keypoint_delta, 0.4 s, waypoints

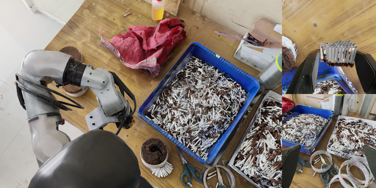R 205 538 -102, 29 26 92, 95 1 -30, 82. L -59 690 179, 11 99 4, -38 1 92, 45. Camera 756, -2 94 34, 100 2 0

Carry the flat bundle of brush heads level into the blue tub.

R500500500500500500500500500 L519447500502500492498501513
